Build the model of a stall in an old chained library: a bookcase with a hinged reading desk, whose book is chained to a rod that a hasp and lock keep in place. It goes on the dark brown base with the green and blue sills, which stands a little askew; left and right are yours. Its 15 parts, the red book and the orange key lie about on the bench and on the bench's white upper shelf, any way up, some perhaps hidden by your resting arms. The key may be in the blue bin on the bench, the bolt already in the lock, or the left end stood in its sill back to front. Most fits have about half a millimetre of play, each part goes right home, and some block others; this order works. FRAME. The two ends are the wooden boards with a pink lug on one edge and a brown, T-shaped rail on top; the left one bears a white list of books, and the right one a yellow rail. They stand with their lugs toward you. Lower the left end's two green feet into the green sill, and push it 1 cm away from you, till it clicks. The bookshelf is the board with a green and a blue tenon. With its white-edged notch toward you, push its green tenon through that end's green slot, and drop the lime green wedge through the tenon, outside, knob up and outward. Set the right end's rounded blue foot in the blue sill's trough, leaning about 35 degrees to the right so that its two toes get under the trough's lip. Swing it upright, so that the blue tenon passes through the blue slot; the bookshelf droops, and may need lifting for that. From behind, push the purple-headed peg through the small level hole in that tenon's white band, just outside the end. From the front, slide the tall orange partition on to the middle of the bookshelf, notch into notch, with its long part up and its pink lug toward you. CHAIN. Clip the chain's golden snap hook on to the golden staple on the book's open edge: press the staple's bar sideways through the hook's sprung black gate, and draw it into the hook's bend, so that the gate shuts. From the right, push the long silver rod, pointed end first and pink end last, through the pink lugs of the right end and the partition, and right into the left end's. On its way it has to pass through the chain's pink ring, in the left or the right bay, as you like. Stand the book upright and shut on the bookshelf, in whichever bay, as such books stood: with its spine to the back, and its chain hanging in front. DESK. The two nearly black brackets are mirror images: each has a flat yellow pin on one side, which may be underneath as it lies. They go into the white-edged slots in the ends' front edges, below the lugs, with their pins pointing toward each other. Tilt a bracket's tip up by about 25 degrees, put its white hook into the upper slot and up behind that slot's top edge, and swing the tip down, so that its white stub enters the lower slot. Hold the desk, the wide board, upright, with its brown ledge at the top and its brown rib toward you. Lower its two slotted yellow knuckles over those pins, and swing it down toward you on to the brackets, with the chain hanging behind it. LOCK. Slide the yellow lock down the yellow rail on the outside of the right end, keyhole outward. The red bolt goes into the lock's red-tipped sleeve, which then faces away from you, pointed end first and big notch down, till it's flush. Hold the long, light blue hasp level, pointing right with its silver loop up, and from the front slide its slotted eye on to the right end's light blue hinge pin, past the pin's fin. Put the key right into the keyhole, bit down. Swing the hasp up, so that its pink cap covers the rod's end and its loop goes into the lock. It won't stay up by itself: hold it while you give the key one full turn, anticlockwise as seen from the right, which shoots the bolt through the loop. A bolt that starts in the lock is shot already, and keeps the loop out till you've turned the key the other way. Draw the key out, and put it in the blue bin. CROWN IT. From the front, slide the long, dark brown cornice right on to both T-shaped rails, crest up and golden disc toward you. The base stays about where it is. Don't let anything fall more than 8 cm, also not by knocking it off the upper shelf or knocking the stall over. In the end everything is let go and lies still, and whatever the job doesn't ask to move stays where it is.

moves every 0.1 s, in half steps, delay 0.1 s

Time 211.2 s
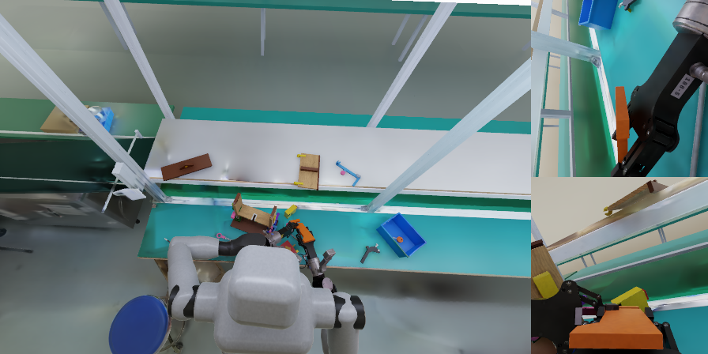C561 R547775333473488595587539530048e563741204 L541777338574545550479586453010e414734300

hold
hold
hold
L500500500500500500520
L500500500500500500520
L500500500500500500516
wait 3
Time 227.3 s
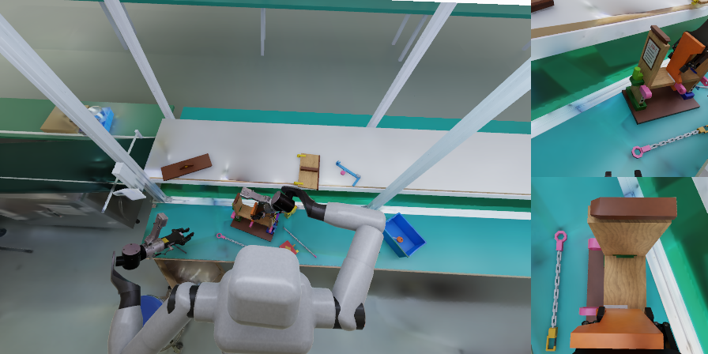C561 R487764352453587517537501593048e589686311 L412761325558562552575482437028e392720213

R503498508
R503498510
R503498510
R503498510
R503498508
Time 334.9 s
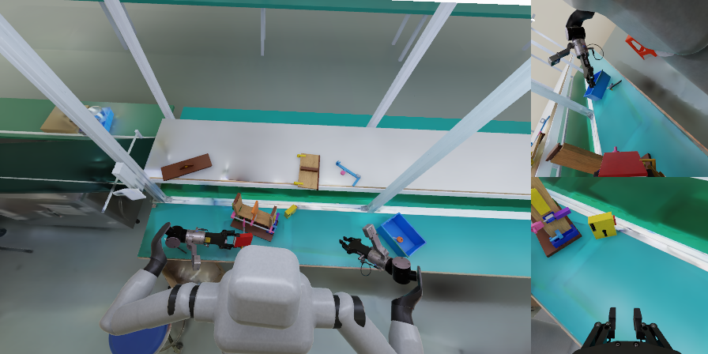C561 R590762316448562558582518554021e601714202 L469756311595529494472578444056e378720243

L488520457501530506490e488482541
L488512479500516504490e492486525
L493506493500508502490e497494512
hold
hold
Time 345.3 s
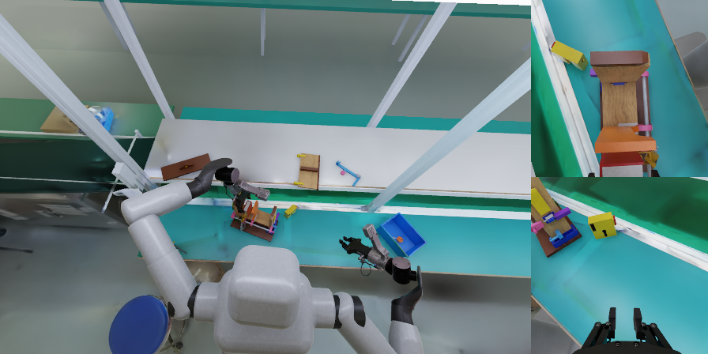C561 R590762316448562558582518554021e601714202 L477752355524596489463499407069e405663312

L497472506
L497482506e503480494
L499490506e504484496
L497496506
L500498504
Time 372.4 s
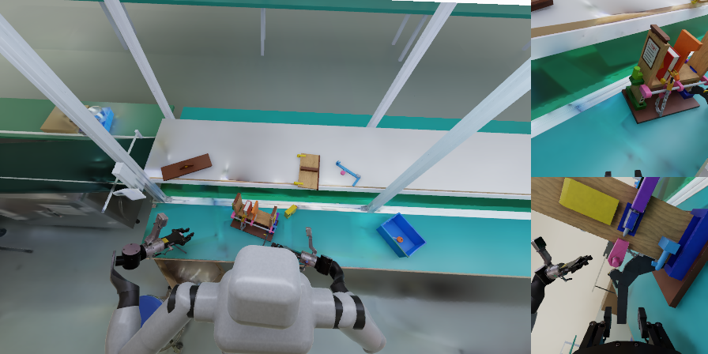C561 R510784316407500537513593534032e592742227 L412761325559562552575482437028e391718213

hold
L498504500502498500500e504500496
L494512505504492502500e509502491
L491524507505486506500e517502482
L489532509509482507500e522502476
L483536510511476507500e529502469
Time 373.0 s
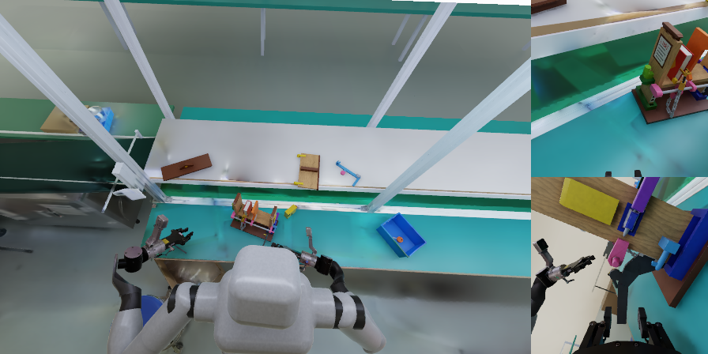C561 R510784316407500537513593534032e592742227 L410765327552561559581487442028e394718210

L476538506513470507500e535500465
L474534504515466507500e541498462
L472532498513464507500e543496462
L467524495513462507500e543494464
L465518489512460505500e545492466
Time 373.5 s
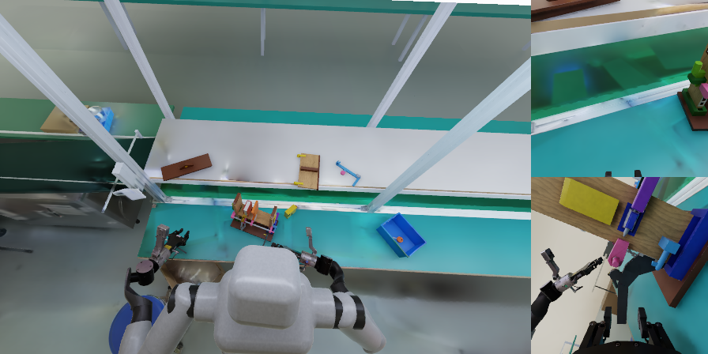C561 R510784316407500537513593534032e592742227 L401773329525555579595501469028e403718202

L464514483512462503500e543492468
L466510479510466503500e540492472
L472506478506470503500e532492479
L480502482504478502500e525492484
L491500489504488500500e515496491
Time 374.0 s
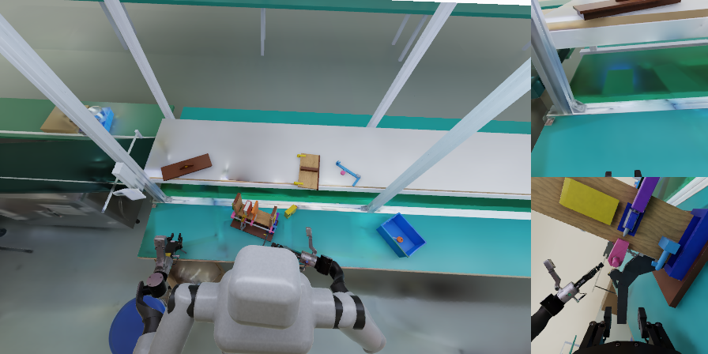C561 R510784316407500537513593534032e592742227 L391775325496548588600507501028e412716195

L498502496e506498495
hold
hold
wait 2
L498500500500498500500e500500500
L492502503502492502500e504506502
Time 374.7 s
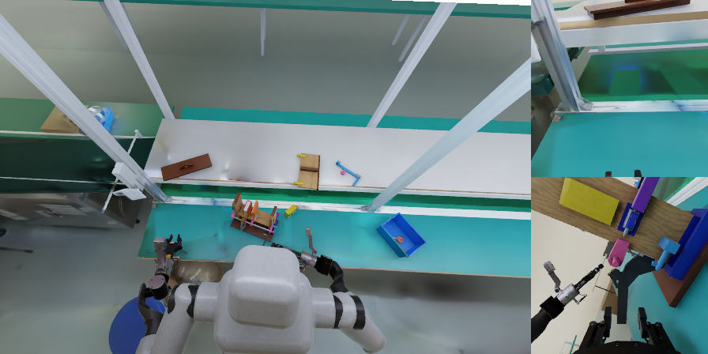C561 R510784316407500537513593534032e592742227 L390775324492547588600507505028e414716194

L486508505504486502500e508514503
L483510508506478501500e515522507
L477514508506472501500e519530508
L478516506506468499500e523534510
L478518502506464499500e525538514
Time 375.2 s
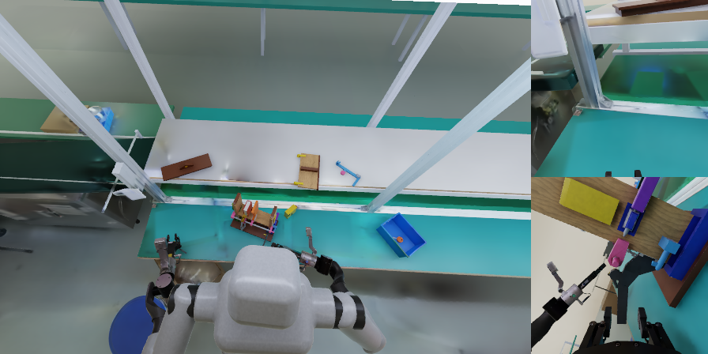C561 R510784316407500537513593534032e592742227 L385778325474543586597508524028e417720195

L484520499508460497500e527540516
L490522495508460497500e528542520
L497524490506460497500e530540521
L505524488504460496500e530540523
L513522487501462494500e530540525
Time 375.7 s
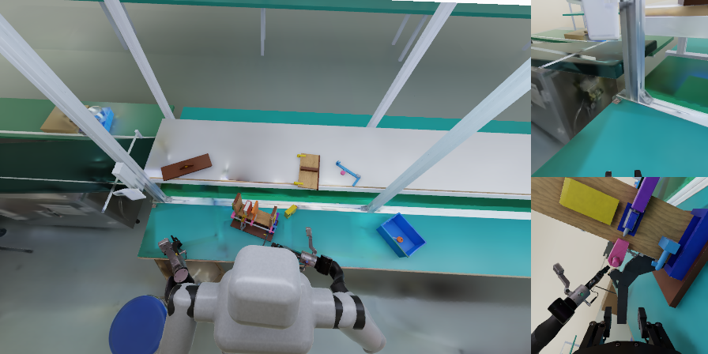C561 R510784316407500537513593534032e592742227 L380783322444539573581506559028e424730200

L519518484501464494500e528536526
L525516482501466494500e526532526
L530518481499470494500e524528524
L531518483497476494500e522524522
L527510490499482494500e520520518
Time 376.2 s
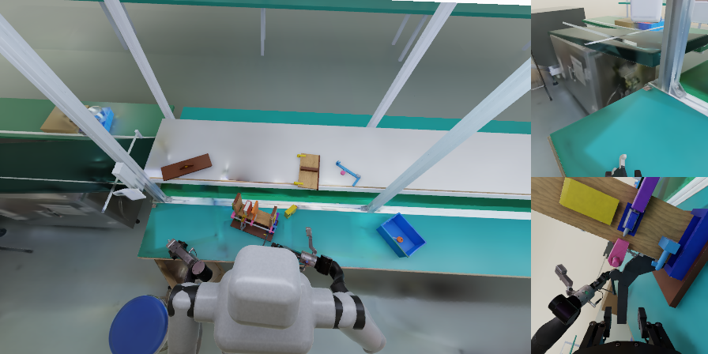C561 R510784316407500537513593534032e592742227 L384788316426542552558503581028e430738205

L521506492502486496500e515514513
L514502497500490498500e509510509
L506500499e505504506
hold
hold
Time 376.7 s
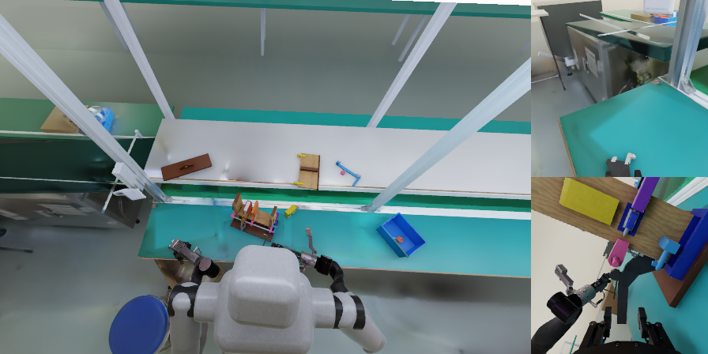C561 R510784316407500537513593534032e592742227 L388789315422545545551502586028e432740207

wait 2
L500500496506508499500
L497500490512516499500
L496500476514522499500
L498498472516526501500e444432453
L497500468514528501500e442430459
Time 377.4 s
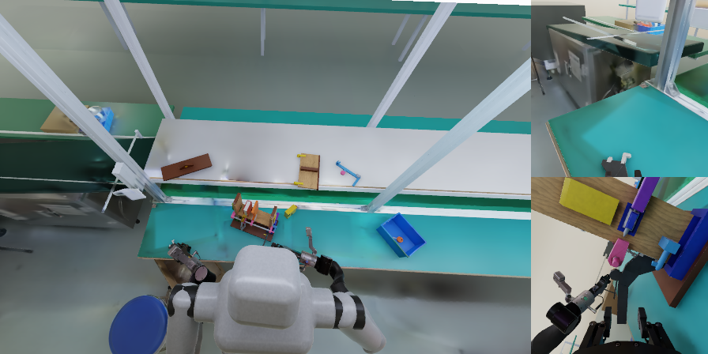C561 R510784316407500537513593534032e592742227 L388789313430540559561492579028e428733201

L501506470512530501500
L499510468512528503500
L502514472512524503500
L500514478508516501500
L500512482506516499500
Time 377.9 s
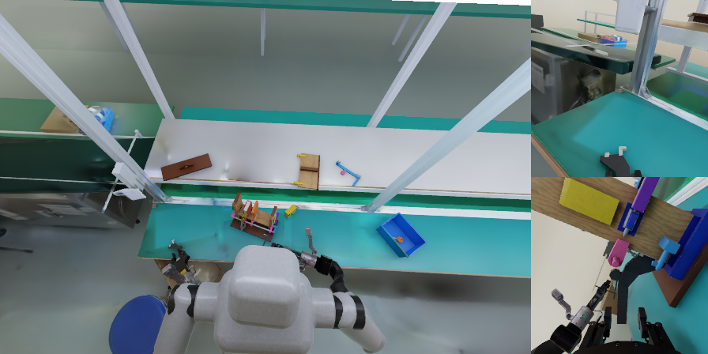C561 R510784316407500537513593534032e592742227 L390790308446530579578482560028e418720195

L502508482508518501500
L500508480508516501500
L501508484506512499500
L503510488504510502500
L503510490504510502500
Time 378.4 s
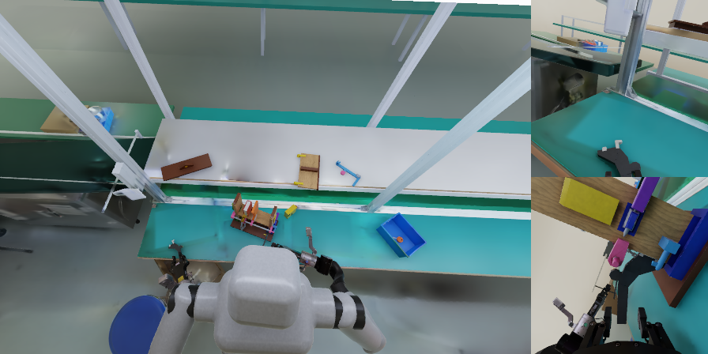C561 R510784316407500537513593534032e592742227 L391791304457523587585478547028e413716195

L503510492504508500500
L503508494504508502500
L503508494504508502500
L501508494504508500500
L502506496504508500500
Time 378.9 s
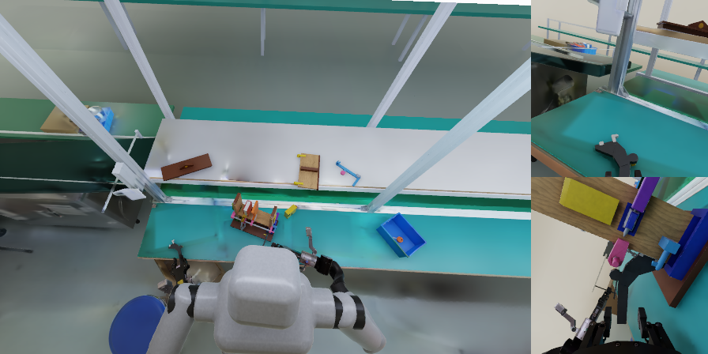C561 R510784316407500537513593534032e592742227 L392793302464519591589477540028e411716196

L502504496502506502500
L502506496502506502500
L504506496502506502500e510506499
L502506496502506502500e516508497
L499506494504504500500
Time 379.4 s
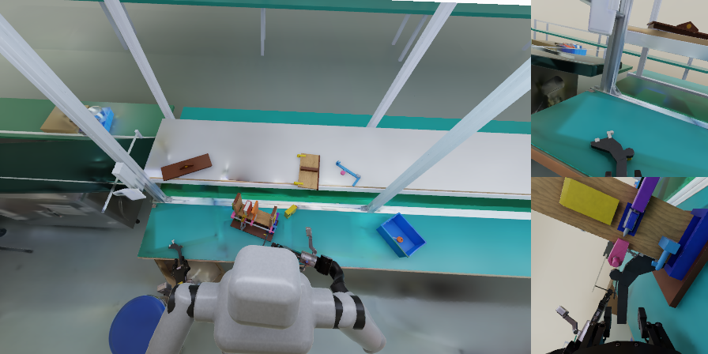C561 R510784316407500537513593534032e592742227 L393794301470517594591476533028e411717197

L497506494504504502500
L501506494502506502500
L500504496
Le518506494
Le520506494
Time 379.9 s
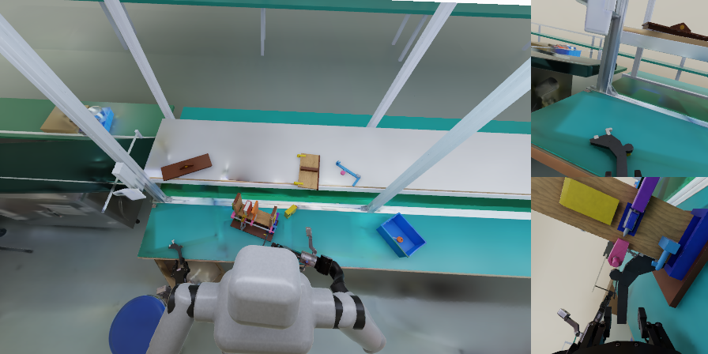C561 R510784316407500537513593534032e592742227 L394795300473514595593476529028e411718197

L496500498
hold
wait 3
L494504519e497512508
L485508554504504502500e488532525
L481506562504504502500e485536531
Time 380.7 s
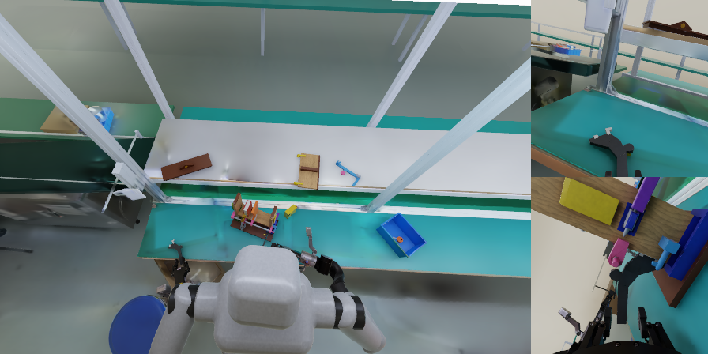C561 R510784316407500537513593534032e592742227 L393796303474514595593476529028e413720197

L487502535e491518517
L497500508
hold
hold
hold
L498502502500500500472
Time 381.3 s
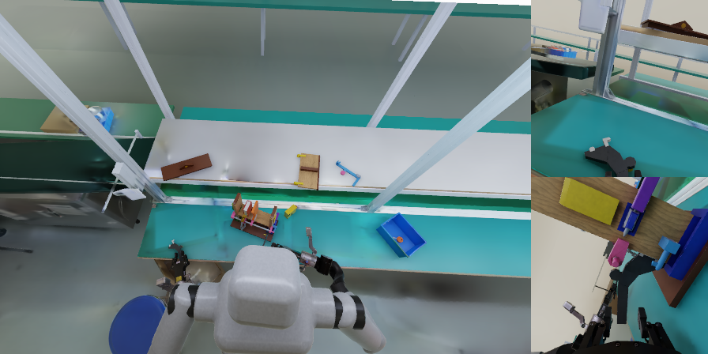C561 R510784316407500537513593534032e592742227 L391797309475513596593476528028e412724200

L498500504500500500472
L498500504500500500484
L498500502500500500487
L500500502500500500487
L500500500500500500487
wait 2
L500488500
L500476500
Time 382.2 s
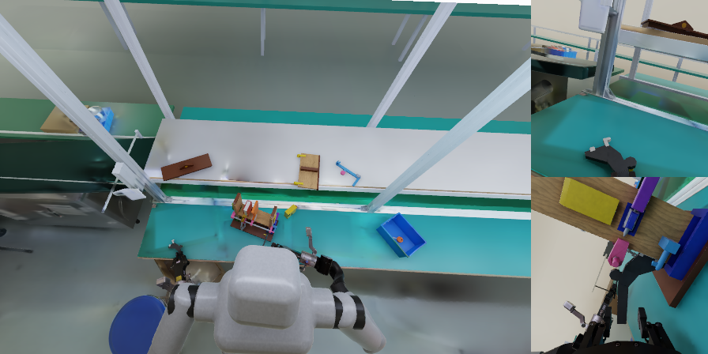C561 R510784316407500537513593534032e592742227 L391797309475513596593476528014e411724200

L500470500
L500470498
L500470498
L502482498
L502494498
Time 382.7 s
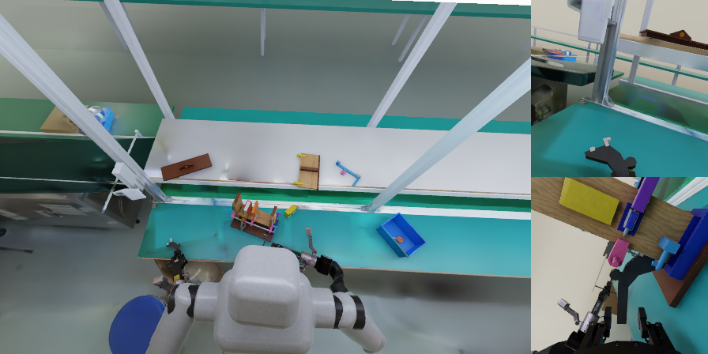C561 R510784316407500537513593534032e592742227 L390790309475513596593476528014e410719198

hold
hold
L511494509502504502490e496502502
L543478536508518503490e491510511
L590454570519536506490e482522524
L637430593527552512490e475532538
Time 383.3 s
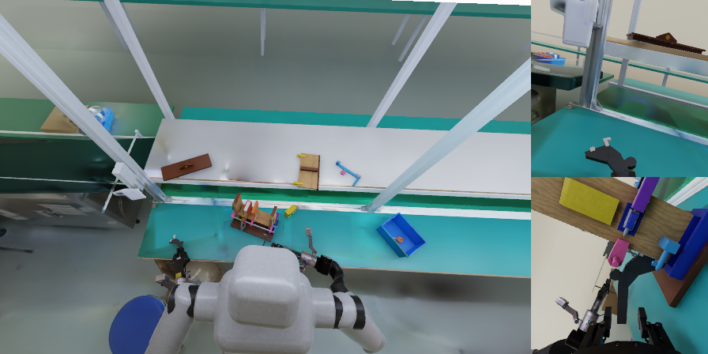C561 R510784316407500537513593534032e592742227 L397787314484508598596477518014e409720200

L673408595536564517490e468538551
L700394579542574520490e463542563
L717390549546580526490e460540574
L720398511551584534490e459536582
L709416474552588542490e457530586
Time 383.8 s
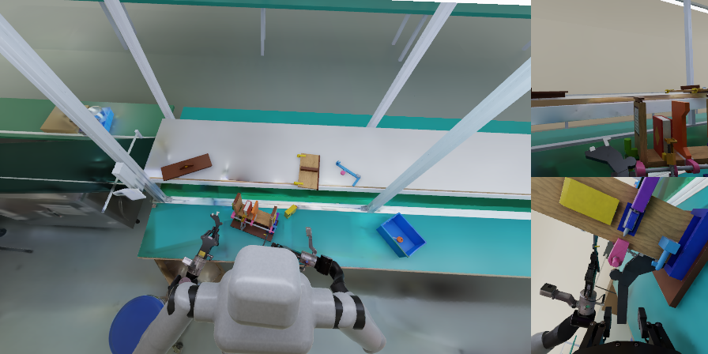C561 R510784316407500537513593534032e592742227 L447763331549479584587504450014e400729214

L684444442552586548490e457520588
L648476419553580550490e459512588
L609508410551574552490e463504586
L569534416549568554490e465496579
L534550431545560552490e470490573
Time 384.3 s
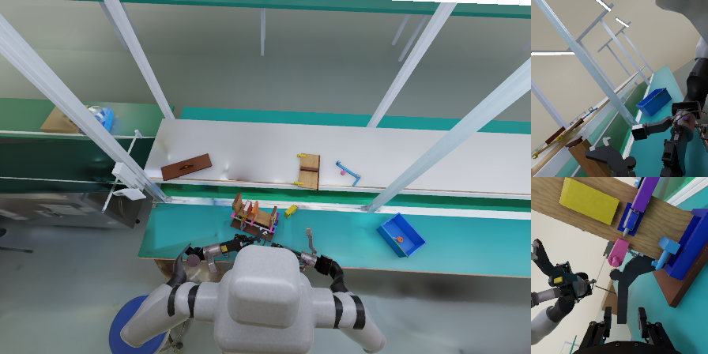C561 R510784316407500537513593534032e592742227 L487758312598493517517562424014e390733235

L508554449538548547490e475486560
L491550465532538539490e480486546
L486540477523528530490e485488533
L489522491514516517490e492492521
L496506496506506505490e497496508
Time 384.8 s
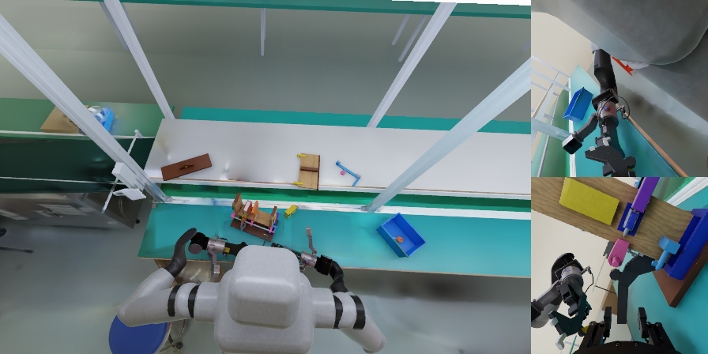C561 R510784316407500537513593534032e592742227 L487771301594530484466578447014e385730248

hold
hold
hold
hold
R500500500500500500489
R500500500500500500489
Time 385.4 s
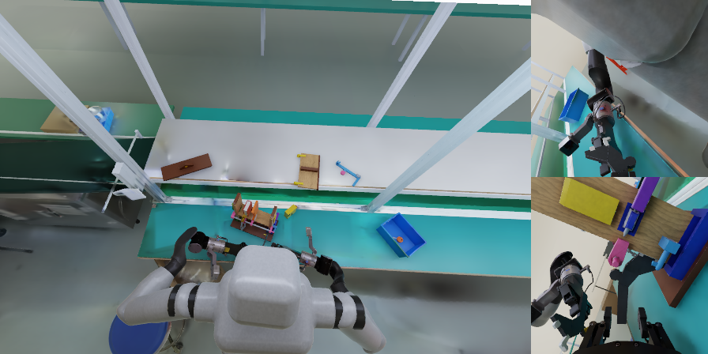C561 R510784316407500537513593534031e592742227 L487771301593532483464578449014e384729249

R500500500500500500493
hold
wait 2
R502490496506494495500e512494503
R509466485518480480500e539476511
R512442471535466465500e568452518
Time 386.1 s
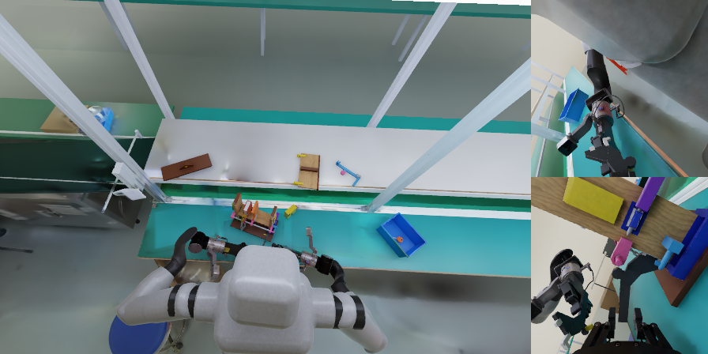C561 R510783315406502533515591538022e595740228 L487771301593532483464578449014e384729249

R514428459546456456500e585432527
R511432445548452454500e583424531
R509446447541458460500e567428526
R507466463526472476500e540452519
R503486486511488489500e517480509
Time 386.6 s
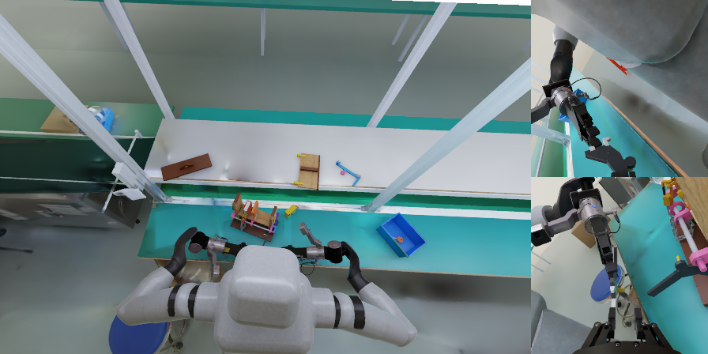C561 R512769302405530503523564573022e611726233 L487771301593531483464578449014e384729249

hold
hold
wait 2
R486500503e492512503
R456500504e480532506
R446496503e475536508
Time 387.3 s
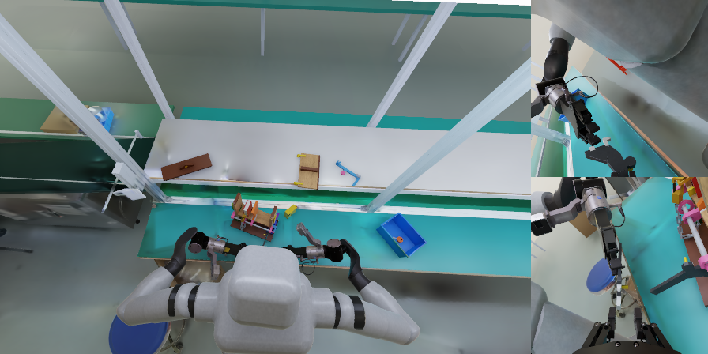C561 R511768302406534501523561576022e613724235 L487771301593531483464578449014e384729249

R468494501e486520505
R490496501
hold
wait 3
R482508498e490514499
R450518498498502498500e470536503
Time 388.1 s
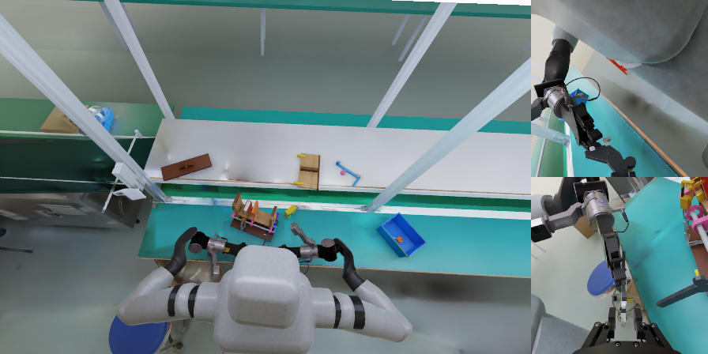C561 R505768302406533501522561576022e609729236 L487771301593531483464578449014e384729249

R442518497e466538505
R466504497e482520502
R492500499
hold
hold
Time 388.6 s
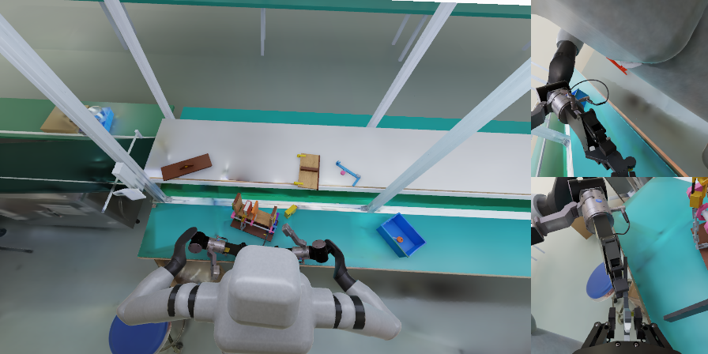C561 R497770302406534502523561575022e605735237 L487771301593531483464578449014e384729249

hold
R498502500500502500478
R496504500500502500478
R494502501500500500489
R496500500500500500495
R496498500500500500495
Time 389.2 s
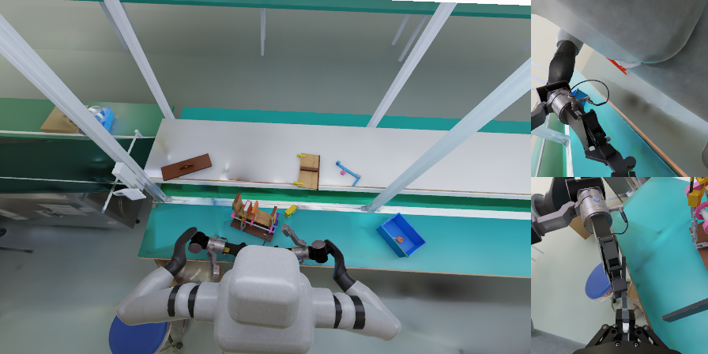C561 R497771302406534502524561575006e604735236 L487772301593532483464578449014e384729249

R498498498500500500495
R498498498
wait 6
L500500500500500500520
L500500500500500500520
L500500500500500500516
hold
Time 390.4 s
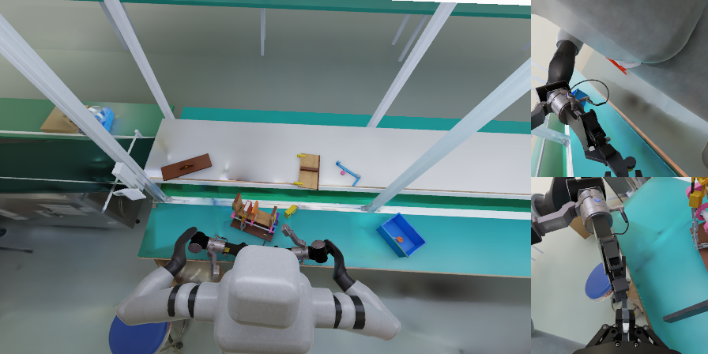C561 R496771302406534502524561575006e604735236 L487772301593532483464578449030e384729249

hold
hold
L476496504e484480505
L437482512e457438516
L425482515e452426520
L455494510e475458510
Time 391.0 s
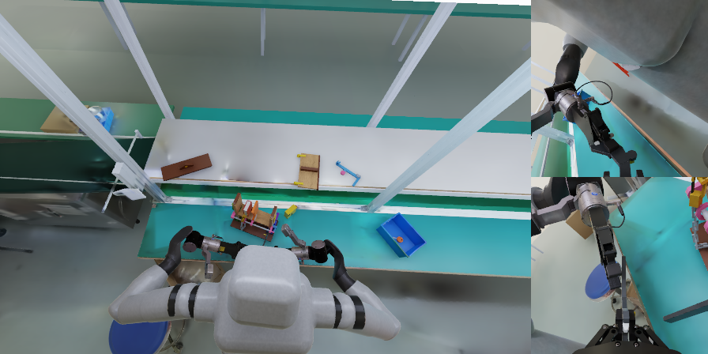C561 R496771302406534502524561575006e604735236 L480768302594530483466579449032e380724250

L486502503
L496502500
L496502502
L496502502
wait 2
R522506520e505498512
R570512566e517490539
R616506608e527480558
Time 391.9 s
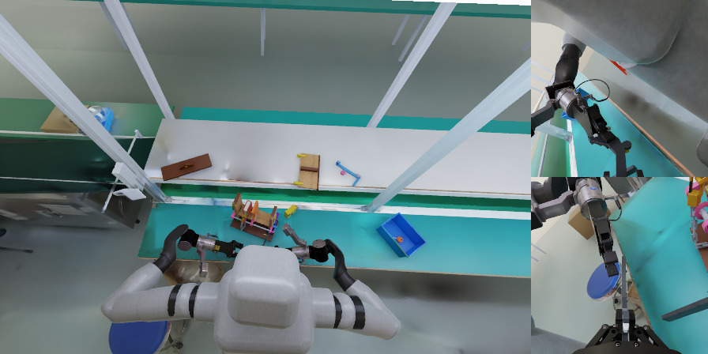C561 R499771304406533501523563575006e605735238 L477768303593532483464578449032e377719251

R607494601e522482550
R553492556e510490525
R514496517
R502498502
hold
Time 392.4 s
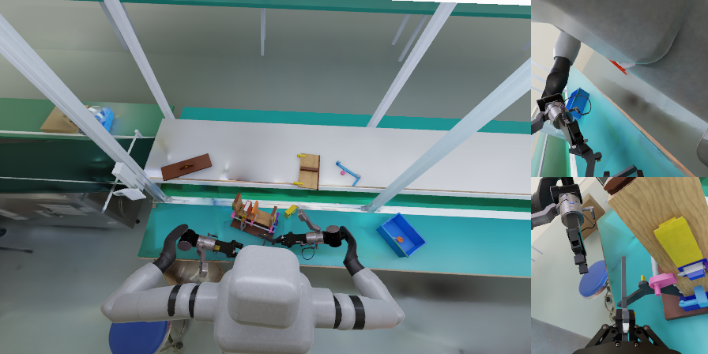C561 R514771318406534502524561575006e608732246 L477768303593532483464578449032e377719251

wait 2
R498496500498500502495e500500504
R490490495493498507495e503498512
R481484490483496512495e504496522
R475478486475494514495e505494532
R473472484469492517495e508490541
R475468484463492517495e510484547
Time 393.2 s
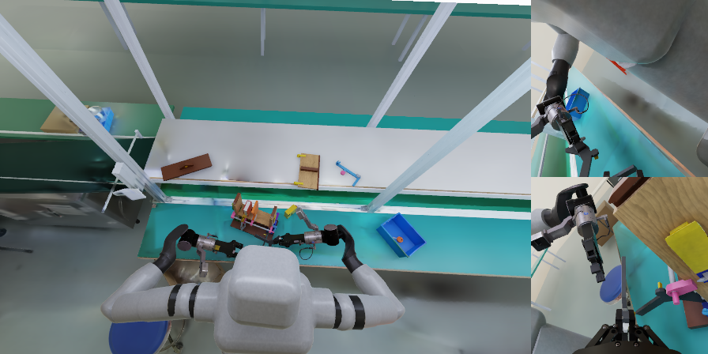C561 R510766316403524495515574565006e609731250 L477768303593532483464578449032e377719251

R481468488459492518495e510480549
R487468493457492516495e510478549
R496468500455494514495e510474549
R503468508457496512495e510470545
R509474515459498510495e509470539
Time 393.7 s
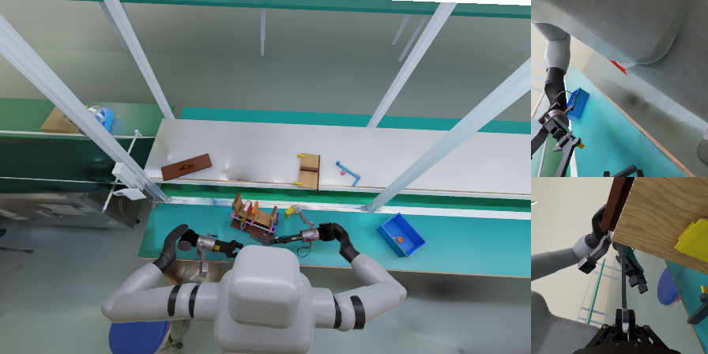C561 R506755314401500484495596526006e612725263 L477768303593532483464578449032e377719251

R514478521462502507495e509470535
R518482523466502505495e509470529
R518488521474502504495e506476524
R514492521482504504495e506482518
R509496511488502501495e503488510
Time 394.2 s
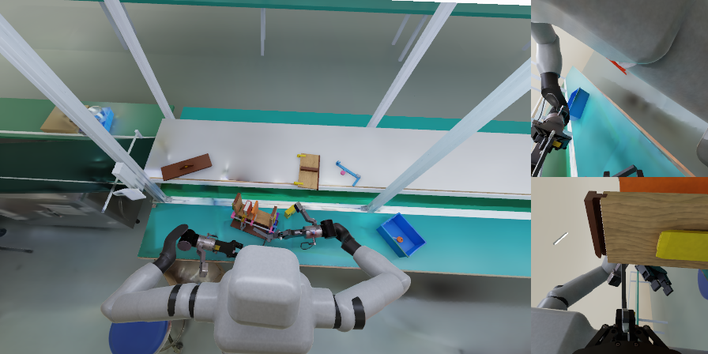C561 R509750319401489487489599500006e614719270 L477768303593532483464578449032e377719251

R504500504e502494504
hold
hold
hold
hold
L502500500500500500489
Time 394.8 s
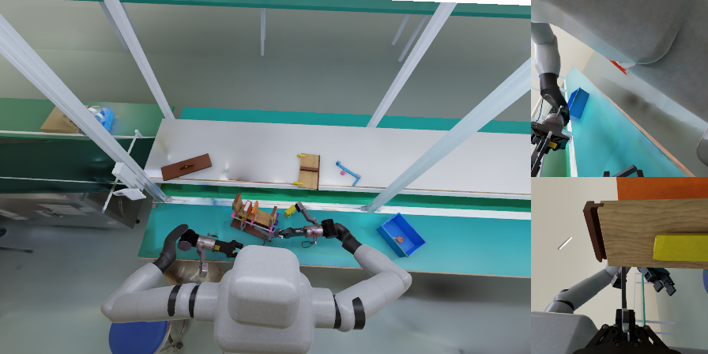C561 R510749320401488488489599496006e614717271 L477768303593532483464578449032e377719251

L502500500500500500489
L502498500500500500492
hold
hold
hold
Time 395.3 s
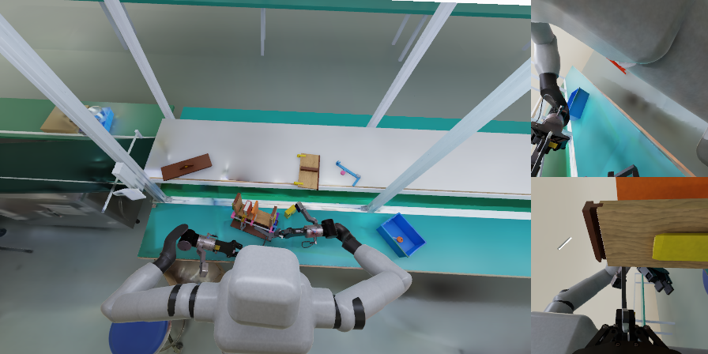C561 R510749320401488488489599496006e614717271 L477768303593532483464578449022e377719252

hold
L502498502e500500502
L509496507504500498500e499500508
L519492514510500495500e499500516
L528486522514500495500e498498524
L532480525517500492500e498496528
L536474525519500490500e497494532
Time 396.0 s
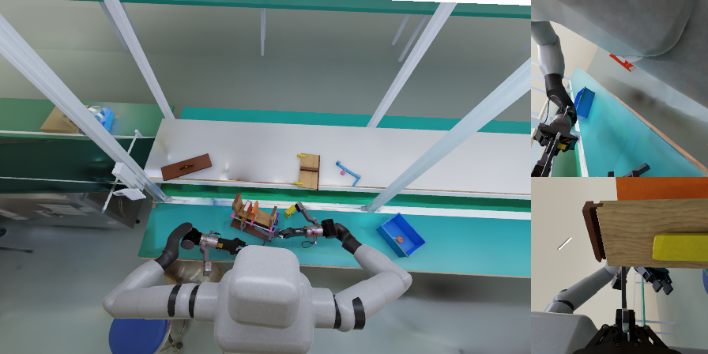C561 R510749320401488488489599496006e614717271 L481766307594530486467583455022e377719255

L536470523521502488500e497490536
L536464521525504488500e497488538
L534462517527504486500e497486536
L531458509527506484500e497484534
L524460502525508486500e497482532
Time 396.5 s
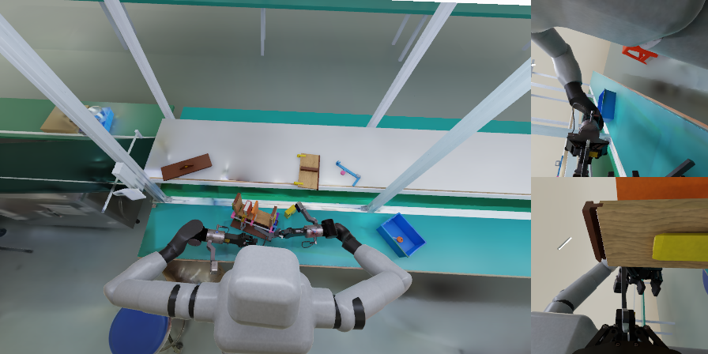C561 R510749320401488488489599496006e614717271 L490757312597520490478594476022e376716264

L520462496523510486500e498482528
L515466493519510488500e498484524
L509472493515508491500e498486518
L505478494511506491500e497488512
L504488496508504495500e499492508
